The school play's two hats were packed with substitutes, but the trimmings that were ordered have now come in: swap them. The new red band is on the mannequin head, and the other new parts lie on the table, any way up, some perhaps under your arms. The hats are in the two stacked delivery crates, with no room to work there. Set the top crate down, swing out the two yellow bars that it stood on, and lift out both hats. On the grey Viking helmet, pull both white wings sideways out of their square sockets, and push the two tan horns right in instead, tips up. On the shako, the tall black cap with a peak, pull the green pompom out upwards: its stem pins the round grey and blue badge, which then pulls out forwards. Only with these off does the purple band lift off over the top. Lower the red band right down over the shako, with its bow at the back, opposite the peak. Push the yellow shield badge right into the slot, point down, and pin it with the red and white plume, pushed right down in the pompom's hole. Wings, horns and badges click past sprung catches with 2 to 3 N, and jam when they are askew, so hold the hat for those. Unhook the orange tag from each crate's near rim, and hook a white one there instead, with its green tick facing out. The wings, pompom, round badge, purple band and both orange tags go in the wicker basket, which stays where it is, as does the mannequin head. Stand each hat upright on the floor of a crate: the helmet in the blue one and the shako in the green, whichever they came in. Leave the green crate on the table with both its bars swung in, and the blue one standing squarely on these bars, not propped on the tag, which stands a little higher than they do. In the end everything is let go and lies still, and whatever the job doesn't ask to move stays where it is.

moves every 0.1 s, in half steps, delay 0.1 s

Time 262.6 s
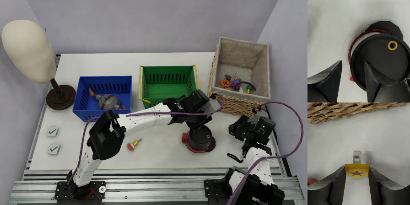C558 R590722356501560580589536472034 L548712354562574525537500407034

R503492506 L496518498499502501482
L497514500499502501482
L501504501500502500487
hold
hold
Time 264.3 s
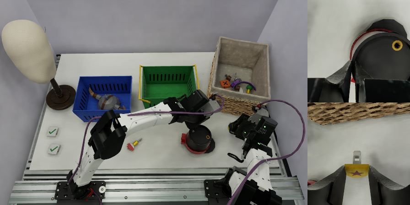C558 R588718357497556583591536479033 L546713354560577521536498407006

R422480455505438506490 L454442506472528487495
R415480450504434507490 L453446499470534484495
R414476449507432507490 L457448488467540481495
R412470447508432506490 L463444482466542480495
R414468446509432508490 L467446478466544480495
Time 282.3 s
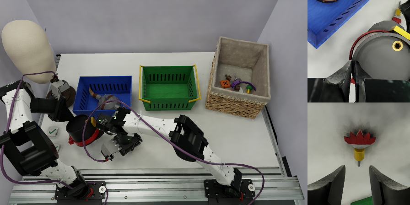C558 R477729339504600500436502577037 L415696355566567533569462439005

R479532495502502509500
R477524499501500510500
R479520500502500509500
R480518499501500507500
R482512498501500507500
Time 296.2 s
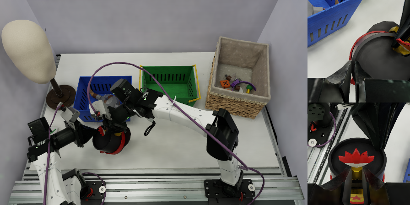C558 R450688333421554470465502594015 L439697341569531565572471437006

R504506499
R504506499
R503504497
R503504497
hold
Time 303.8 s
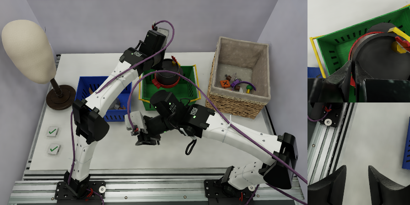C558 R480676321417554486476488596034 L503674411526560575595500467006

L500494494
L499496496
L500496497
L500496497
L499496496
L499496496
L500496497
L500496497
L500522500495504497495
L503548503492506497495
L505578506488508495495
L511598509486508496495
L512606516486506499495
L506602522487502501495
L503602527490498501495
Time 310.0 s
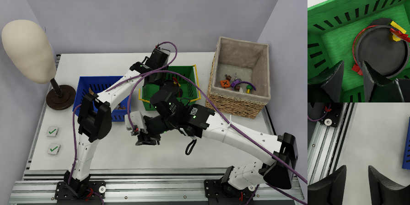C558 R480676321417554486476488596034 L504702409525572565594498466028

L461396454499500496500
L456426448493500498500
L447448435486498502500
L456462442486500502500
L451472436483500502500
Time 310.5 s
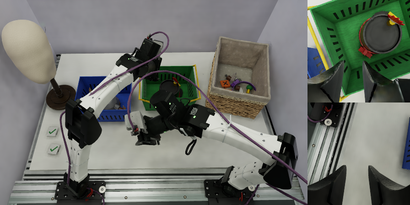C558 R480676321417554486476488596034 L496685401524572565595498468028

L449482431481500503500
L439490423477500504500
L434488420477498504500
L434486420479498503500
L434490420479500503500
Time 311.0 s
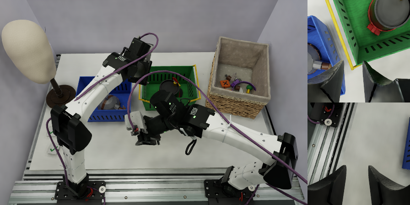C558 R480676321417554486476488596034 L484681390520579558595498470028

L434494420477500504505
L434498420477500504505
L435502421477500504500
L431506420477502504500
L431504423477502504500
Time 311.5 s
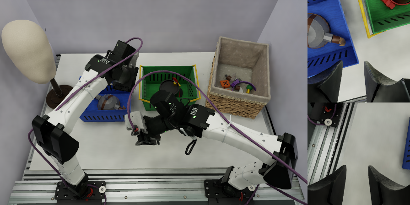C558 R480676321417554486476488596034 L471679378516585550597497474033

L432506424477504504500
L432506424477504507508
L432510424476506506508
L432512424476506506506
L429514424476506506505
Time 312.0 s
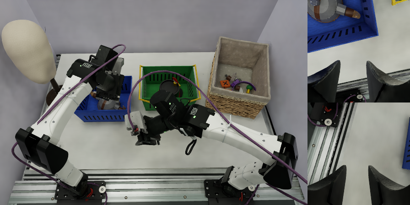C558 R480676321417554486476488596034 L456679366512590542597498477040

L429516424476506506505
L433516426476508506500
L432518427476508506506
L432518430476508506505
L430520431474508504500
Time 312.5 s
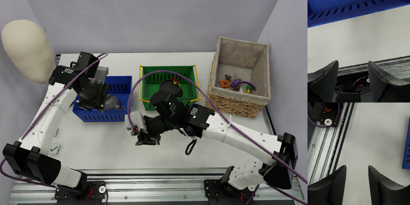C558 R480676321417554486476488596034 L441681355507594533598499480047

L429522432474508504505
L430524434474508501505
L431524435474510501500
L432526440474510501506
L432528442476512500505
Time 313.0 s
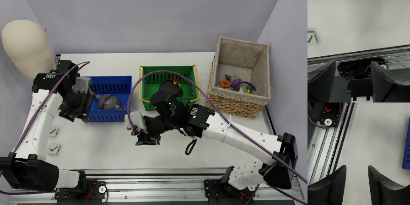C558 R480676321417554486476488596034 L425685345503597522599501483054

L432532445475512499500
L431534449477512499500
L432534454479512497500
L433534458482514498500
L432540467483514496500
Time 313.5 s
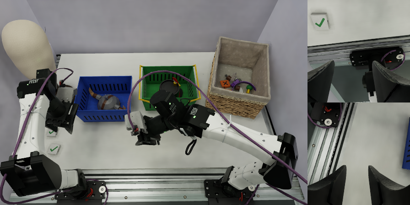C558 R480676321417554486476488596034 L409691337500599511599502485058

L430546476485514498500
L431552486487512498500
L433564501487512498500
L437572511489512499500
L439576519490512498500
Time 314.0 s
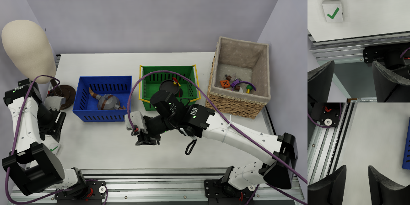C558 R480676321417554486476488596034 L395699332500600504599501485058

L452580527493510498500
L463576531496510498500
L474572528496508498500
L480560526497508500500
L486544518499506499500
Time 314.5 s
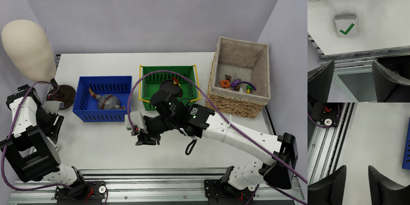C558 R480676321417554486476488596034 L388712336500600501598500483058

L492538512
L497534508496504496500
L501536504495504494500
L501536501493504495500
L504534499493504495500
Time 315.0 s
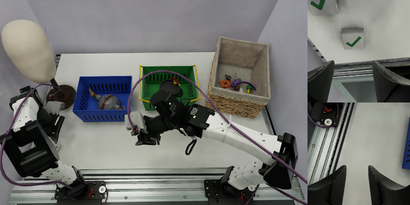C558 R480676321417554486476488596034 L386718338498600502598502482058

L504530499493504495500
L504530502495504494500
L506528500495504494500
L507522499493504493500
L507518496493504493500
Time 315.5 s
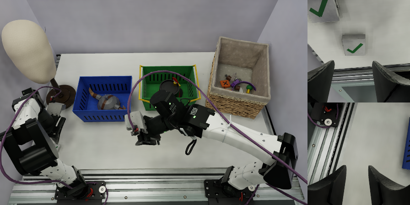C558 R480676321417554486476488596034 L385721339498600503598503482058

L509514495492504494500
L509512495492504494500
L509512495492504494500
L509512495493504493500
L509510495495504494500
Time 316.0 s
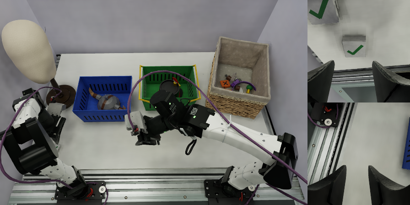C558 R480676321417554486476488596034 L385722339498600502598502482058

L507504496496504496500
L509500498
L507500496
L506500497
L504500499
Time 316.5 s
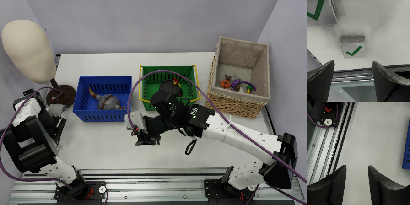C558 R480676321417554486476488596034 L385723339499600500598501481058

L504500499
hold
hold
hold
hold
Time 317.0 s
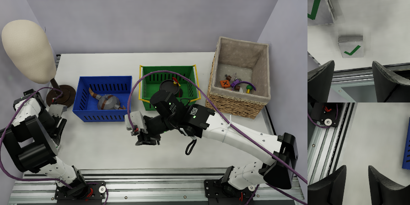C558 R480676321417554486476488596034 L386723338501600499598499481058

hold
R511480479505496506500 L494508505501492501500
R523460460509494513500 L490516509504484502500
R525458459509494513500 L490518509504482502500
R530446452513492518500 L491524511504484502500
R530448452513494518500 L491528508505486503500
R534458445513492518500 L491532505504488502500
R536458438515492516500 L491534505504490502500
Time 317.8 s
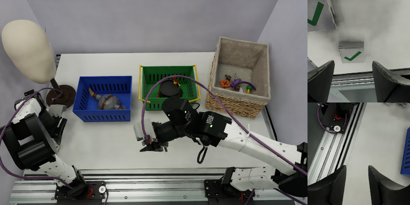C558 R485668311413546483471480594034 L386727339501600499599499485058

R535456437516492518500 L491532508504492502500
R526464448513494515500 L491526508504494504500
R522476456512496511500 L493522507504494504500
R516484467509498508500 L493518507504494504500
R513490472510500505500 L493518504503494503500
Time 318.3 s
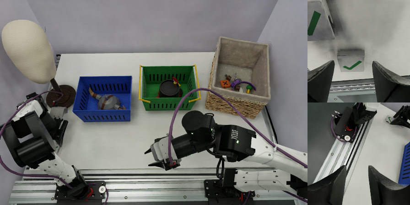C558 R492659297410537478466469589034 L385731339501600500599499486058

R511492477508500503500 L493516504503494503500
R508496488507504502500 L494514503503494503500
R503502492506504500500 L494512503503494503500
R502506493504504499500 L494510503503494503500
R502508493 L494510503503494503500
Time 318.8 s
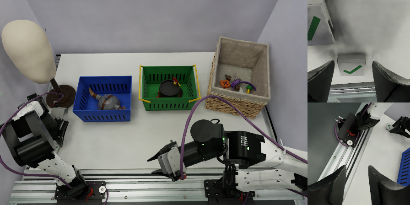C558 R494656291409534476464463586034 L385733339501600500599499486058

R502506493504504499500 L494510503503494503500
R502504493504504499500 L494512503501494501500
R502504493 L494512503
R500506497503504497500 L496510501
R498508504 L494508503503494503500
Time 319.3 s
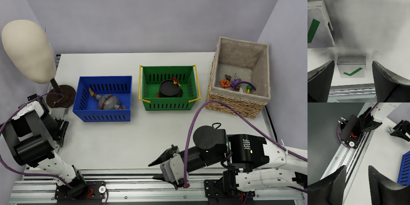C558 R495656287409534475462461584034 L385734339501600500599499486058

R498508507500506497500 L494506503503494503500
R500508508 L494506503503494503500
R498508507 L496504501
R498508507 L494502500
R498508507 L496500498
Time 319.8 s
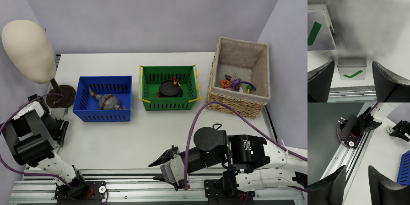C558 R495656287409534476463460584034 L385734340500600501599500488058

R498506504
R499506501
R499504501
hold
hold
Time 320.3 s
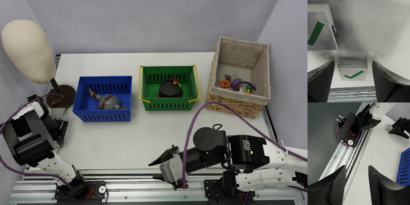C558 R495656288409535478464461585034 L385734340500600501599500489058

hold
L499500496
L498500491
L498500491
L497498494
L497496500
L497496500
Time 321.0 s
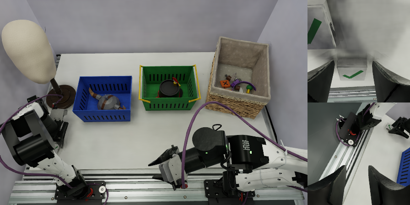C558 R495657288409535478464461585034 L385735339500600500599500490058

L499496501501502501495
L497496500501502501495
L499496501
L499496501
L499496501
L499496501
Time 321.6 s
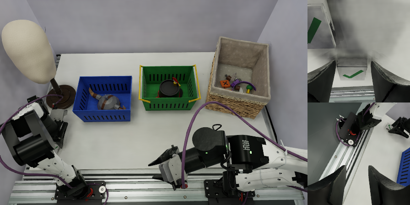C558 R495657288409535478464461585034 L385735338500600500599500489054

L499496501501502501460
L499498501500500500460
L499500501500500500460
L500500500500500500460
L500500500500500500460
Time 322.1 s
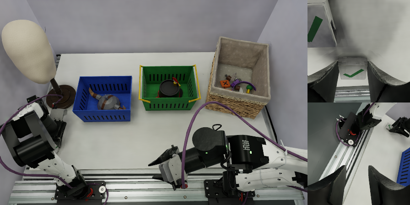C558 R495657288409535478464461585034 L385734339500600501599500489042

L500500500500500500460
L501472501
L501444501
L515402508508500500490
L529366520518500502490
L562358530532498503490
L597366534538498498490
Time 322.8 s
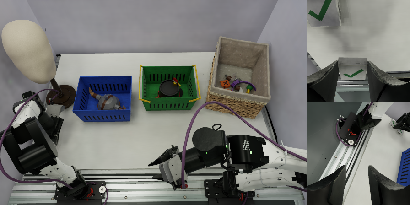C558 R495657288409535478464461585034 L385722339497600506599504489042

L617402532536498492490
L615430529531496486490
L600450531526492484490
L597460534525490486490
L599462535526490487490
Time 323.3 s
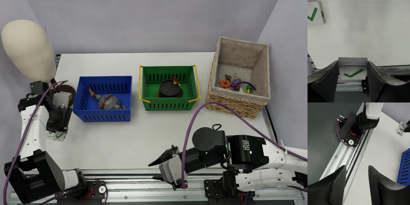C558 R495657288409535477464461585034 L402705344496596528599508488042

L597462536529490487490
L594464539529490487490
L590468543529488490490
L590472546527488492490
L589472549530486495490
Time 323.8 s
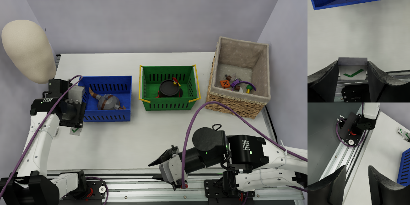C558 R495657288409535477464461585034 L420698348502591542599504487042

L586470551533486495490
L585468553536484495490
L585466553537484494490
L586464554539484492490
L586460554541484492490
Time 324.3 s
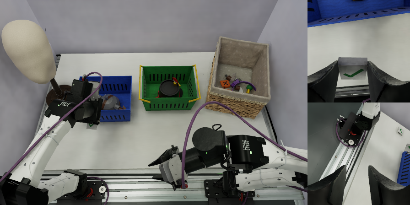C558 R495657288409535477464461585034 L437694353503583555599505488042

L560468549534484493490
L561466550534484493490
L566466553534484493490
L585462556537486494490
L572466548532490493490
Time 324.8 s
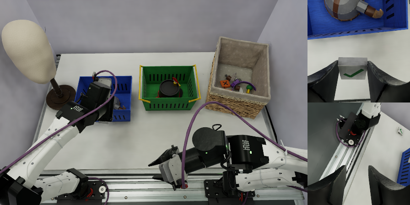C558 R495657288409535477464461585034 L449690358502574568599506491042

L571458552535486491490
L575446556540486488490
L593440559546488488490
L581446551539490487490
L581442554540488485490
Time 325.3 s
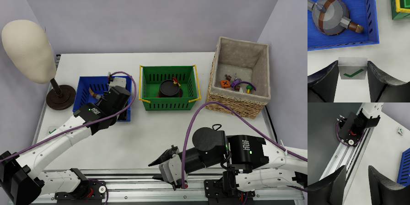C558 R495657288409535477464461585034 L462689362501564577599509491042

L582438555543486485490
L600434558546488486490
L587442546539492487490
L582442547539490484490
L582440547542488484490
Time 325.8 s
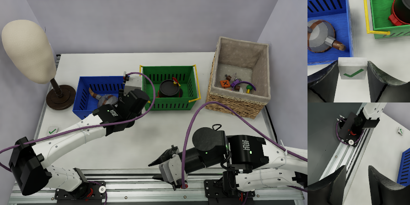C558 R495657288409535477464461585034 L475687367500552586599510493042

L599436551546490483490
L587446540539492484490
L584446540539492484490
L586442542542492484490
L602440542545492484490
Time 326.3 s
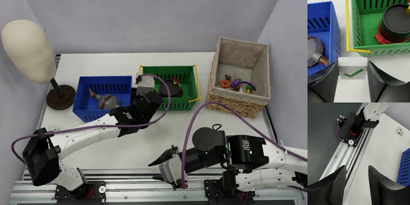C558 R495657288409535477464461585034 L487684372500537593600509497042

L612450542546494486490
L611454540546494486490
L593452535542494484490
L582454529538492482490
L572456524535494479490
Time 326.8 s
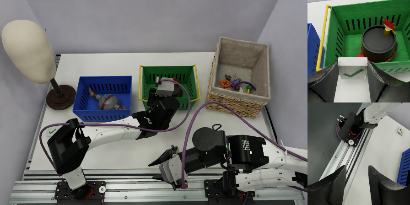C558 R495657288409535477464461585034 L504685379500518598599511498042

L566462519532494479490
L556470514526496482490
L546476510521496484490
L539478505518498484490
L534480502515498484490
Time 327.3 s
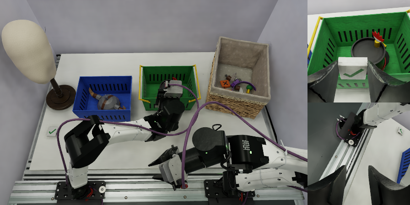C558 R495657288409535477464461585034 L511685382498506600600509501042

L531486499514500485490
L531494499511500488490
L530498497509500489490
L530504497508500491490
L527500494506502489490
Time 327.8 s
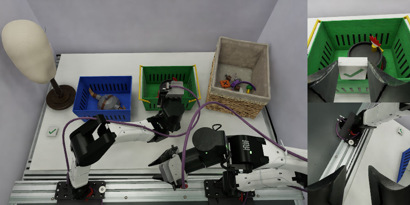C558 R495657288409535477464461585034 L513686383497502600600506503042

L524494494506502489490
L523490493506502489490
L523490493505502490490
L523492493503502492490
L523494493503502492490
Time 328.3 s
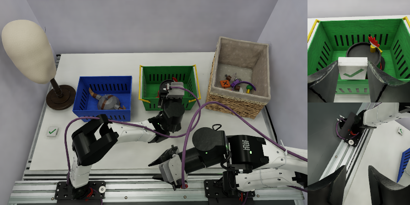C558 R495657288409535477464461585034 L514686384497501600600505503042

L522494494505502493490
L514492498503502495490
L507490502
L500490503
L500492503
